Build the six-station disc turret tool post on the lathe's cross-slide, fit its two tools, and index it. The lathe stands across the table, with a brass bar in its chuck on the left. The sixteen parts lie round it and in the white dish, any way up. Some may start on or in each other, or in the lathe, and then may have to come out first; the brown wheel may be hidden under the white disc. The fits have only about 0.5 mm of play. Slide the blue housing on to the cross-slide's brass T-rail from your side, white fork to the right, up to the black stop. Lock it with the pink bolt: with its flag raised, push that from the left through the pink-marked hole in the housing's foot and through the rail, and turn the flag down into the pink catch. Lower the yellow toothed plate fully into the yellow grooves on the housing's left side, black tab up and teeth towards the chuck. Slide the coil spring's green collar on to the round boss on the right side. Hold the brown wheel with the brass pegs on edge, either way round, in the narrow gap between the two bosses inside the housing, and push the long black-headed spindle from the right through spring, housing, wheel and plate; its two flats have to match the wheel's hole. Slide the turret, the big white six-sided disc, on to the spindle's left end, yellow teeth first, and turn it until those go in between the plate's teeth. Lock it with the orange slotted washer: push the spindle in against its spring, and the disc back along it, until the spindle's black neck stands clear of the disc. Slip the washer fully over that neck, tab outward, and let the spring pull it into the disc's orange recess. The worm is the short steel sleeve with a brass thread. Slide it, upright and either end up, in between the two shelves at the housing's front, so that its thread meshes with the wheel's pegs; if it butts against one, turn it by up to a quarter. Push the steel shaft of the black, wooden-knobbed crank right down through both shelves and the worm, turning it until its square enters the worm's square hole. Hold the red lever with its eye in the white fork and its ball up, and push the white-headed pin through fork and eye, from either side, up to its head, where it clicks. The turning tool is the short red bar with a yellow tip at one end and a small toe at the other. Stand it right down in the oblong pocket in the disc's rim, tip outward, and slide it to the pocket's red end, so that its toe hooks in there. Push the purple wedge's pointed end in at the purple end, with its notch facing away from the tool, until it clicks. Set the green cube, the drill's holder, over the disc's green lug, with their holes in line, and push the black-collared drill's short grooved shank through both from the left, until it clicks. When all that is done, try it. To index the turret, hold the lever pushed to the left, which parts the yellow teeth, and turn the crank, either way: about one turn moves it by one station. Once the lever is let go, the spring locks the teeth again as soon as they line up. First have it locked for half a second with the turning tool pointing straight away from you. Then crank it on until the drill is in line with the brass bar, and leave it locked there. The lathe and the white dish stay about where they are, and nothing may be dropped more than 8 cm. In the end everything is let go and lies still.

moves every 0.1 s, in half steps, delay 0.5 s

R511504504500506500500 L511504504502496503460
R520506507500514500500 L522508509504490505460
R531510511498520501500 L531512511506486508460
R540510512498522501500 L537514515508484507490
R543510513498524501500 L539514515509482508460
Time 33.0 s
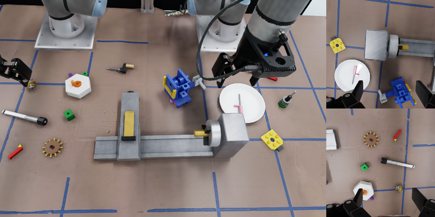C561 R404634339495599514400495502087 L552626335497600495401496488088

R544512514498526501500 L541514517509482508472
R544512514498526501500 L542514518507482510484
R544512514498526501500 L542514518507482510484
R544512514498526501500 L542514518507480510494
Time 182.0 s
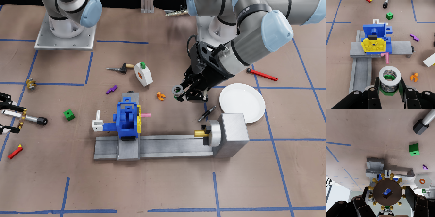C561 R405659324582557503491508599068 L517648344443582499498500600034

L455482491497498487490
L458484492496498488490
L458484492496500488490
L458484492496500488490
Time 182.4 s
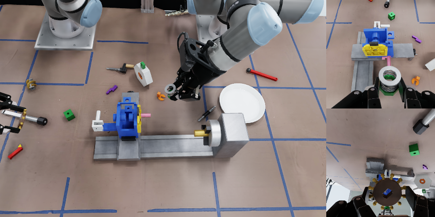C561 R405659324582557503491508599068 L512647343447585497497501600034

L457484493496500488490
L457482493496498488490
L457482493496498488490
L458484492497498490490
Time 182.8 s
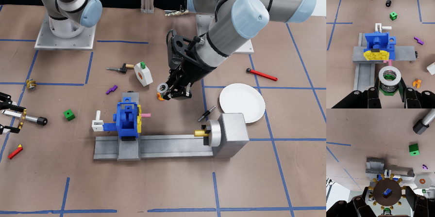C561 R405659324582557503491508599068 L506645342452588496496503600034

L458484492497498490490
L458486492496498488490
L455486491497498487490
L455486491496498485490
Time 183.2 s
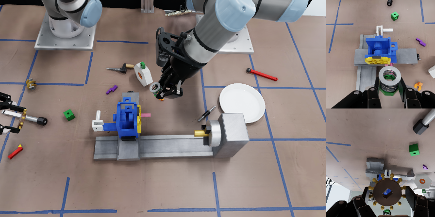C561 R405659324582557503491508599068 L501643341456590495496504600034

L455486491496498485490
L457486493497498487490
L457490493496498485490
L457492493495498484490
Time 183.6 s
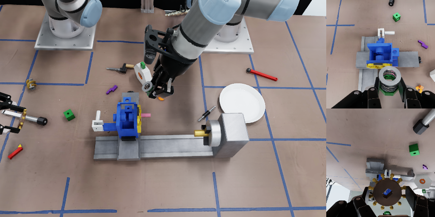C561 R405659324582557503491508599068 L496641340460592493496506600034

L455496491494496482490
L455498491494496482490
L453498491494496482490
L458498492494496482490
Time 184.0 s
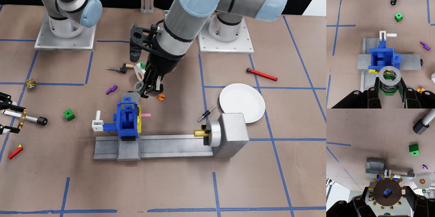C561 R405659324582557503491508599068 L491639339466594492495507600034

L458502492494496479490
L458506492493496478490
L458510492493496475490
L457514490493494475490
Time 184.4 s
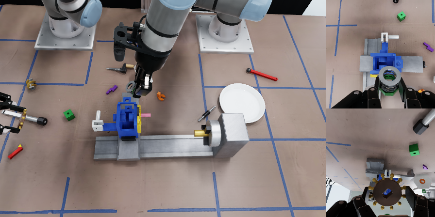C561 R405659324582557503491508599068 L485639338473596489495510599034

L458514492492494476490
L461518492492494476490
L463522491492494473490
L464526492491494472490
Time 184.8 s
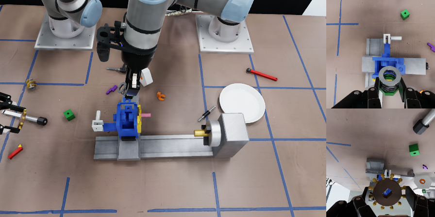C561 R405659324582557503491508599068 L480639338481597486494513599034

L465530491491494472490
L471526492492494476490
L474528492492494476490
L475530494492494476490
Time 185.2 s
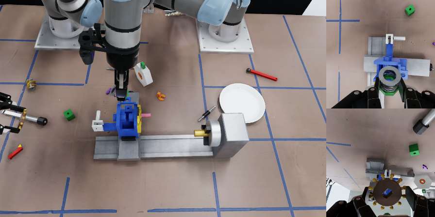C561 R405659324582557503491508599068 L475641337492598483493517598034

L475534494492494473490
L474536492491492472490
L478530494492494476490
L480532493492494476490
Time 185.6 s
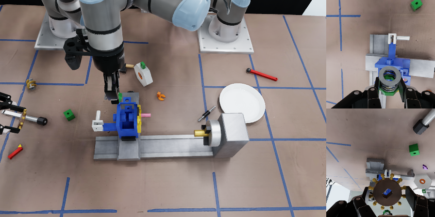C561 R405659324582557503491508599068 L471644336503598479493521597034

L481534495492494476490
L480538493490494475490
L480540493492492473490
L482536493492494476490
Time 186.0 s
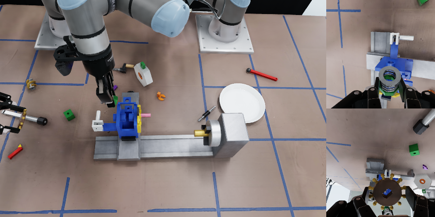C561 R405659324582557503491508599068 L468648335514596476493525596034

L482536493492494476490
L482536493492494476490
L482538493490494475490
L482538493490494475490
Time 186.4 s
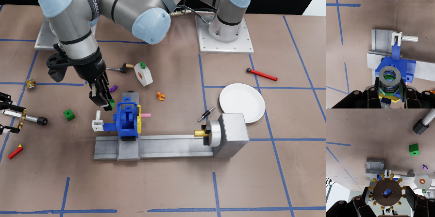C561 R405659324582557503491508599068 L466653334524593473493529595034

L484536495492494476490
L484534495493494478490
L486532495494494479490
L486528495493494480490
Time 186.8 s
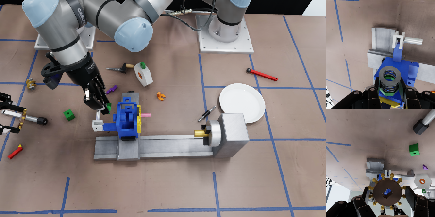C561 R405659324582557503491508599068 L464657334534589471493533594034

L489526496494496482490
L489524496494496482490
L490522497495496484490
L492520496495496486490
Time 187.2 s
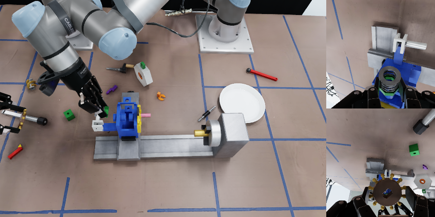C561 R405659324582557503491508599068 L462661333544584469494537593034

L493518498496496488490
L493516498497498490490
L499512498497498492490
L503510498498500494490
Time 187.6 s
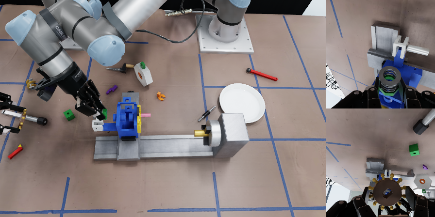C561 R405659324582557503491508599068 L460664333551580468495540592034

L507508500
L509506498499500496490
L510506500
L510504500
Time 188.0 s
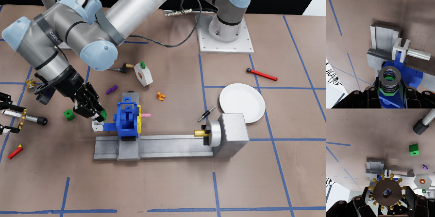C561 R405659324582557503491508599068 L459666332555577468496541591034

L510504500
L512504499499498496490
L512502499
L512502499
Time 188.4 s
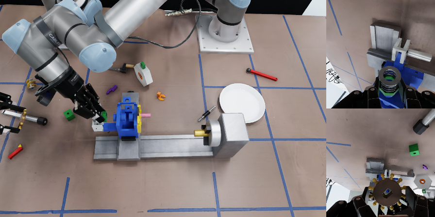C561 R405659324582557503491508599068 L460667332556576467497542591034

L512502499
L512504499
L512504499
L510502497
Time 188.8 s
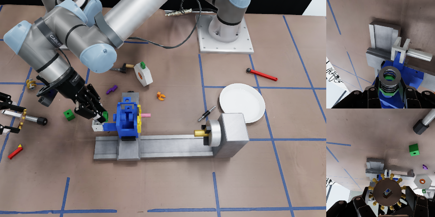C561 R405659324582557503491508599068 L461668332557575467497542591034

L510500497
L508498497
L506496498
L504496499
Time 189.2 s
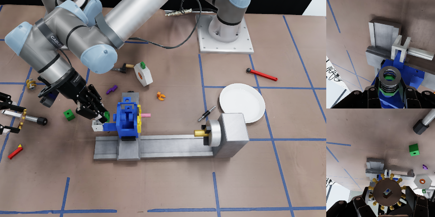C561 R405659324582557503491508599068 L462668332558575467497542591034

L503496498
L503496498
L503496498
hold
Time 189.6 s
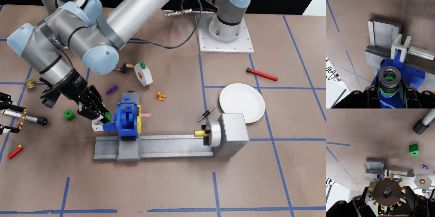C561 R405659324582557503491508599068 L463669332558575467497542591034

hold
hold
hold
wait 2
L501502502
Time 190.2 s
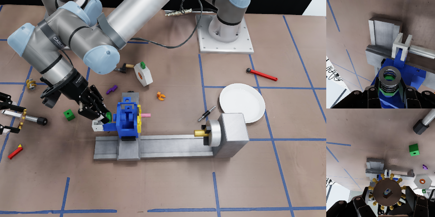C561 R405659324582557503491508599068 L463668332558575467497542591034

L504502502
L506500501
L508500501
L507500500
L507500500
L507500500
L507500500
L506498501
L506498501
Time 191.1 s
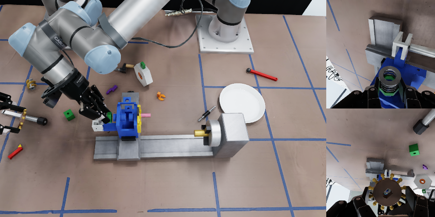C561 R405659324582557503491508599068 L464668332558575467497542591034

L507498500
L507500500
L507500500
L507500500
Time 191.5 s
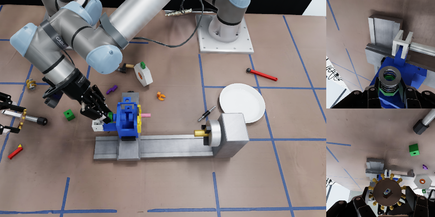C561 R405659324582557503491508599068 L465668332558575467497542591034

L507500500
L507500500
L506500501
L504500499
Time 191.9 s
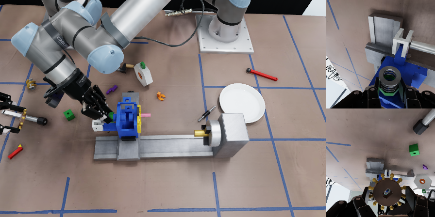C561 R405659324582557503491508599068 L466668332558575467497542591034

hold
hold
hold
hold
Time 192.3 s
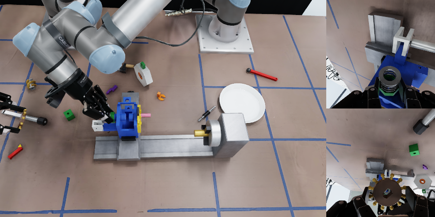C561 R405659324582557503491508599068 L467668332558575467497542591034

L503500500499500498490
L503500500
L506500501
L506500501
L506500501
L506500501
L508500501
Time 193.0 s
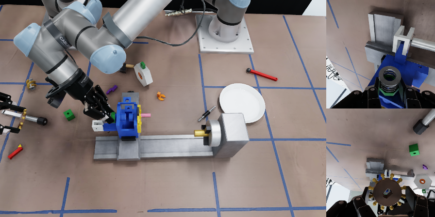C561 R405659324582557503491508599068 L467668332558575467497542591034

L507500500
L506500501
hold
hold
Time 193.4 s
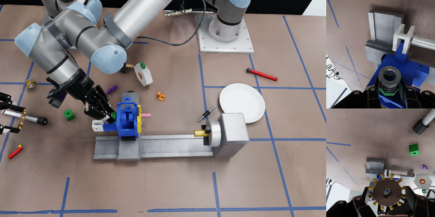C561 R405659324582557503491508599068 L468668332558574467497543590034

hold
hold
L503500500499500498514
L503500500499500498512
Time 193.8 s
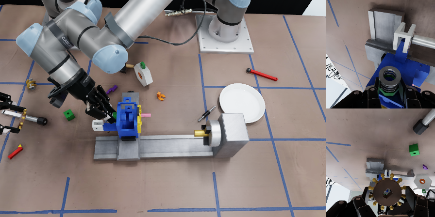C561 R405659324582557503491508599068 L468668332558574467497543590034

L503500500499500498512
L503500500499500498512
L494492505500500500511
L485482509
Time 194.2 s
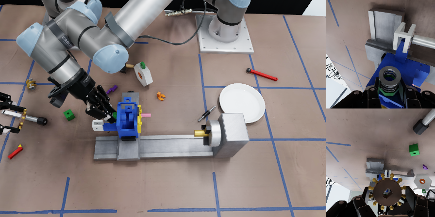C561 R405659324582557503491508599068 L468668332558574467497543590034

L477474513
L473470514
R511498504 L472466516
R522496509 L472466516
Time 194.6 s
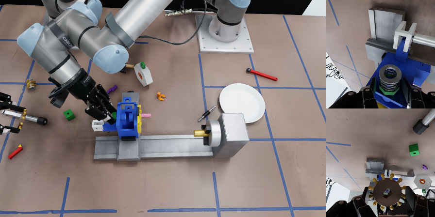C561 R405659324582557503491508599068 L469668332559574466497544590046

R533494513 L471464518501498502500
R537492515 L473466518
R539490515 L481468517503492508480
R541490517 L489472519503488513480
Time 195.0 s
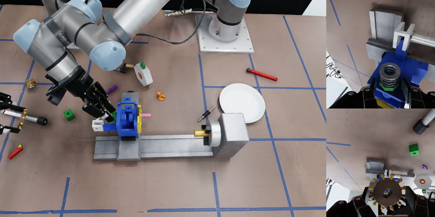C561 R405659324582557503491508599068 L467665333559574466497544590047

R543490517 L496474518503482518480
R542490518 L501472517505480519490
R543490517 L505474514504478522492
R543490517 L510476513504476522500
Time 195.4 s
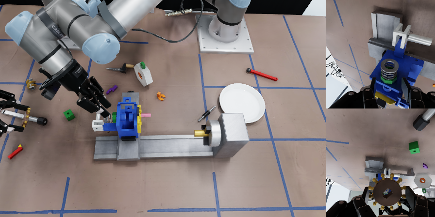C561 R409658326582557503491508599068 L464661335558574467496544590047

R543490517 L511478511505476524500
R543490517 L511478511504476522500
R543490517 L513480510505476524500
R543490517 L514482512505476524500
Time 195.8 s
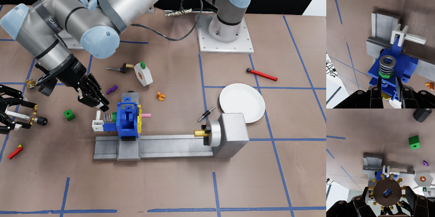C561 R414657328582557503491508599068 L464658337555578472487541590027

R545490519 L514482512505476524500
R543490517 L514482512504476522500
R543490517 L514482512504476522500
R543490517 L514482512504476522500
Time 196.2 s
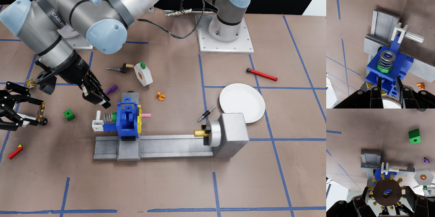C561 R419656330582557503491508599068 L465655339550584479474538589027

R543488517 L514482512505476524500
R543490517 L514482512504476522500
R543490517 L513482510505476524500
R543490517 L514482512505476524500
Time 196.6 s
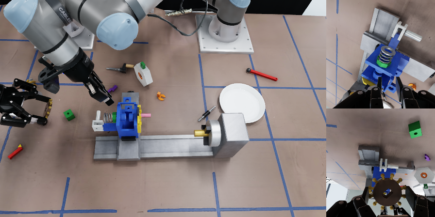C561 R424655332582557503491508599068 L467653340544589485462533586027

R545490519 L514480512505476524500
R542490518 L511482511504478522500
R542490518501502502490 L511482511504476522500
R543490517 L511482511504476522500
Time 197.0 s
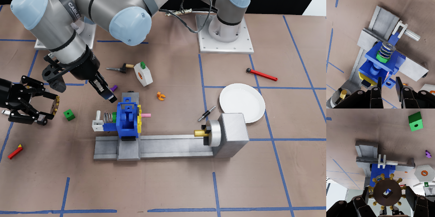C561 R430654334582557503491508599068 L469651341537593491451528582027

R543490517 L513480510505476524500
R543490517 L513480510504476522500
R543490517 L513480510505476524500
R543490517 L513480510505476524500
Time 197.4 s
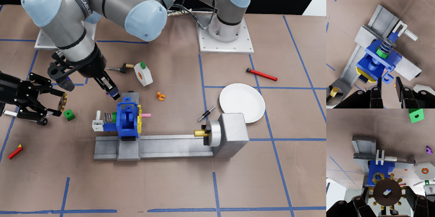C561 R435653336582557503491508599068 L471649343529596496440521577027

R545490519 L513480510505476524500
R543490517 L513482510504476522500
R543490517 L513482510504476522500
R543490517 L513482510504476522500
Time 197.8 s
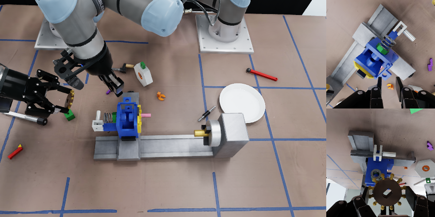C561 R440652338582557502492507599068 L472646344520598500431514571027

R543490517 L511480511505476524500
R542490518 L511480511505478524500
R542490518 L511480511505476524500
R543490517 L513480510505476524500
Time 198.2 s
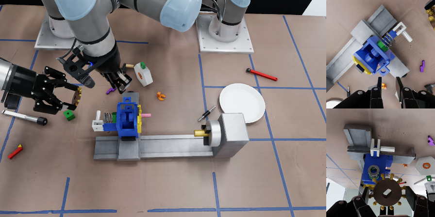C561 R445651340582557502492507599068 L474644345510599504423506564027

R545488519 L513480510505476524500
R543490517 L513480510504476522500
R543490517 L513480510504476522500
R543490517 L513480510504476522500
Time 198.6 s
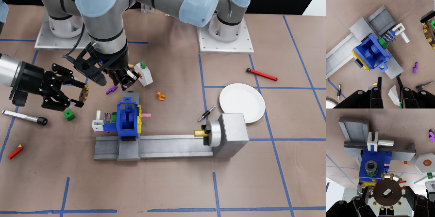C561 R450650343582557502492507599068 L476642346501600506417497556027

R545490519 L513480510505476524500
R542490518 L512480509504476522500
R542490518 L512480509504476522500
R543490517 L512480509504476522500
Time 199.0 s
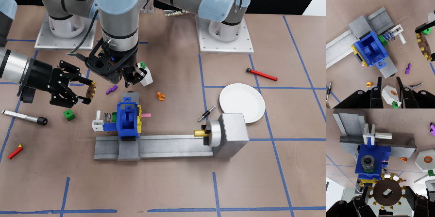C561 R455649345582557502492507599068 L478639348491599508413488547027

R545490519 L513480510504476525500
R543490517 L512480509504478522500
R543490517 L513480510505476524500
R543490517 L513480510505476524500
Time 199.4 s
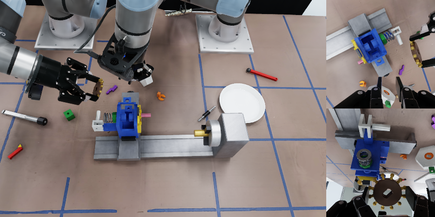C561 R460648347582557502492507599068 L479637349481598508410479538027

R543490517 L513480510505476524500
R542490518 L512480509504476522500
R541488517 L512480509504478522500
R537486515 L510482507503480520500
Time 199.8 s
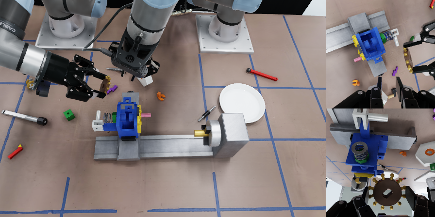C561 R466647349582557502492507599068 L481635350471595507409470529027

R533486513 L510484507503482518500
R529486511 L509484505502484516500
R526486508 L506486505504484515500
R523486507 L506488505503486513500
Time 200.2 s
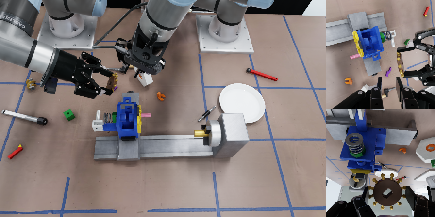C561 R471646351582558502492507599068 L483632351462592506410461519027

R520488507 L505490504501488512500
R516488505 L505490504503490510500
R515488503 L505492504502492509500
R512486503 L502492503502492509500
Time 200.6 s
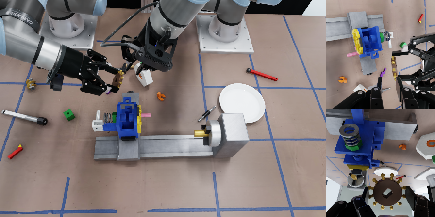C561 R474645352582558502492507599068 L484631352455589504412455511027

R511486501 L502492503502492509500
R510486500 L502492503502492509500
R509486498 L502492503500492507500
R507488500 L501494502500494507500
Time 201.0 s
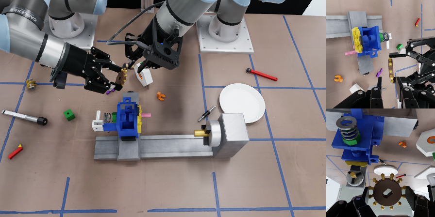C561 R477643353582558502492507599068 L485629352451587502413451506027

R507488500 L501494502502494506500
R507488500 L501496502502496506500
R507490500 L501496502501496504500
R507490500 L501496502501496504500
